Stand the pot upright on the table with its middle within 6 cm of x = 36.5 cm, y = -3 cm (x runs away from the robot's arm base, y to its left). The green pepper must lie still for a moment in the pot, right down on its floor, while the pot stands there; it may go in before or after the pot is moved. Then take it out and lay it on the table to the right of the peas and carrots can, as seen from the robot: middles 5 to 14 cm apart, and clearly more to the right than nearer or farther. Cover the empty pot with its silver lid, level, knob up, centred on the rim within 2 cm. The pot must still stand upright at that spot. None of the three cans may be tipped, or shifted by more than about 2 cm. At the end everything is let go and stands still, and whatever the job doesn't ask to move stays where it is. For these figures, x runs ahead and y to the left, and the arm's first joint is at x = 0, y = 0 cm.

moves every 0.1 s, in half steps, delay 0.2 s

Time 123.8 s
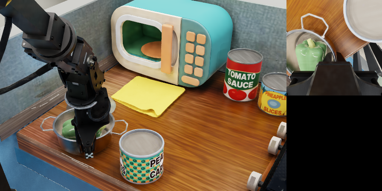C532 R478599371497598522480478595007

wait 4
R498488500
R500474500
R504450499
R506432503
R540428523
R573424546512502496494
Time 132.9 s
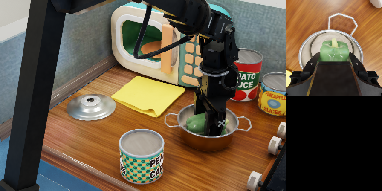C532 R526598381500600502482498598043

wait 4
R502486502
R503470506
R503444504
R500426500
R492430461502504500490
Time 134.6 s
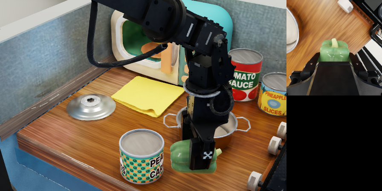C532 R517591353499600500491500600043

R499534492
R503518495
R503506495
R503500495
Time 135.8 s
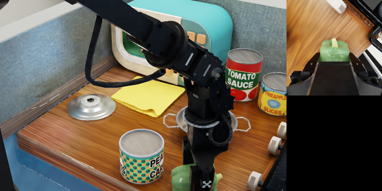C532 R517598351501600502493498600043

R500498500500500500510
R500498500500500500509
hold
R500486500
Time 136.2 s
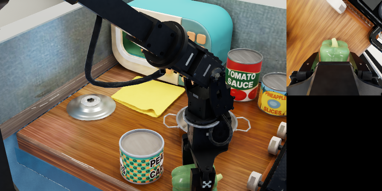C532 R517598351501600502493498600052

R500474502
R498452500
R500434500
R487428526501496496500
R470436549501492496500
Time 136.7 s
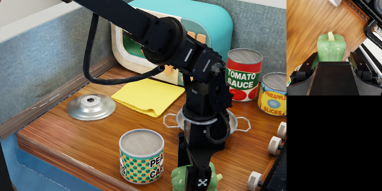C532 R515595349497600499493501600052

R444460578502484498500
R427478597502478498500
R416490605500476500500
R416498605500476500500
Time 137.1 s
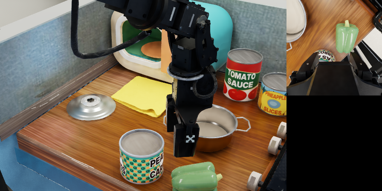C532 R510585359499600500489500599052

R415508603498476500500
R413512601498476500500
R417518596498478500500
R420522592498478500500
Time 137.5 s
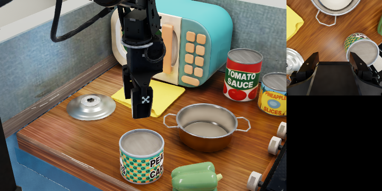C532 R495584379499600502477498597052

R430528578496482501500
R437530567496484499500
R450532549498488498500
R459532538498490498500
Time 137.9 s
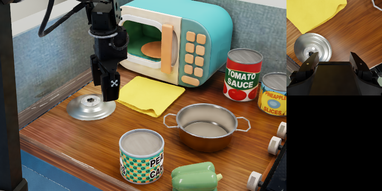C532 R483589396499600501465498594052

R471526526498494500500
R481520521
R488510514
R489502510
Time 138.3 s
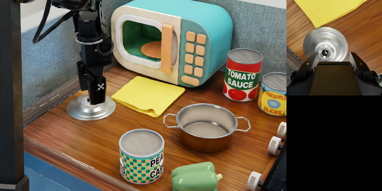C532 R477595402498600498461501592052

R491496507
R491496507
R491496505
R491496505
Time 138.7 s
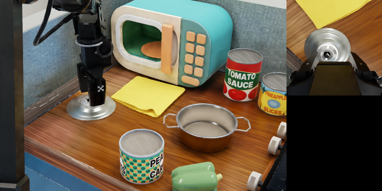C532 R477596403498600498461501592052

R493498505
R496498503
hold
hold
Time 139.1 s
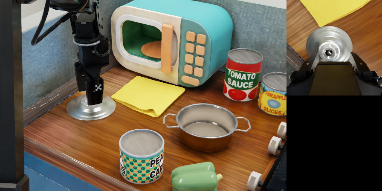C532 R476595403498600499460501592052

hold
R500510502
R500522502
R500528500
R499532496
R499526496
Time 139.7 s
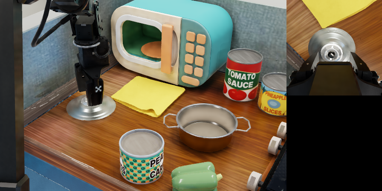C532 R476597405499600501460499592052

R501522496
R501512496
R499508494
R499506494
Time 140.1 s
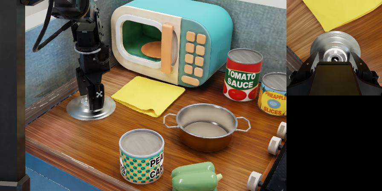C532 R476600406499600502460497592052

R501506494
R501506494
R501506494
R499504496
R499504496
R501504496
R502504498
R499502496
hold
R500502498500498500460
R500502498500498500460
R498502500500500500460
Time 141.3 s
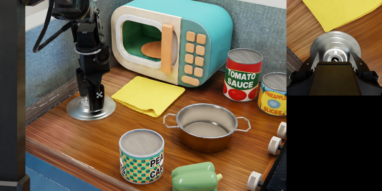C532 R476600406499600502460497592047

R500506498498500500465
R500504498498500500465
R500504498498500500465
R500504498
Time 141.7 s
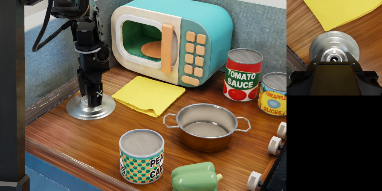C532 R476599406499600503460497592036

hold
R500504498
hold
R500488498
R500474500
R510450497
R519428493
R554418484506502499490
R585418472510500499490
R618428461510506499490
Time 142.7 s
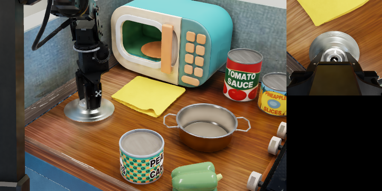C532 R476597402499600495458504590035

R633442451508508499490
R630460446506508499490
R628466446506508499490
R612476452506508499490
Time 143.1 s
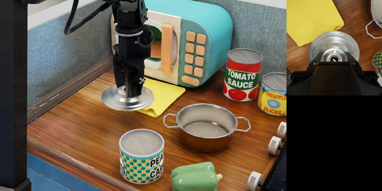C532 R497588395499600498456501590035

R601478458508508497490
R582484466506506497490
R571488474506506497490
R554488482508504497490
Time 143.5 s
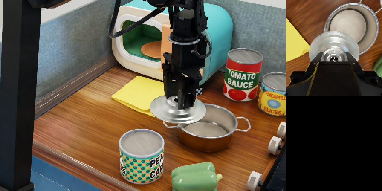C532 R516588385498600497457502590035

R543488490507504495490
R528482498507504495490
R519478505507502495490
R515476508507502495490
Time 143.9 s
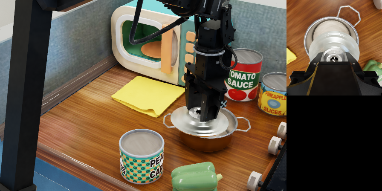C532 R523590380497600496458502591035

R515476508507502495490
R515476506507502495490
R515476506507502495490
R508482503505502495490
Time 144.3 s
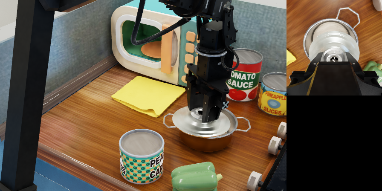C532 R523590380497600496458502591035

R506488501
R502494502
R502496502
R502496502
hold
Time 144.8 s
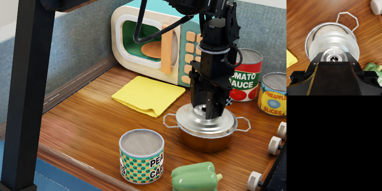C532 R525589381498600498458501591035

hold
R502508500
R502518498
R502524498
R499528496
R498524498
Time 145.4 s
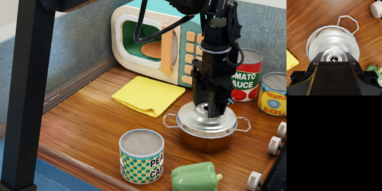C532 R526589381500600500459500591035

R495524497
R495518495
R495516495
R495512497
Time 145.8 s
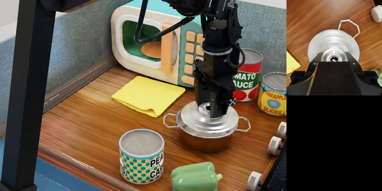C532 R527590382502600502459499591035

R495512497
R495512497
R495512497
R497508496
R498504498
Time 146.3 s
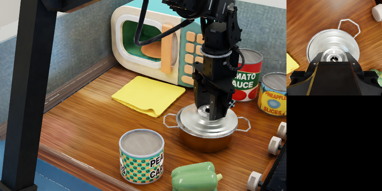C532 R526591382502600502459499591035

R498504498
hold
R498502498500500502518
R500502498500500502518
R500500498500500500515
hold
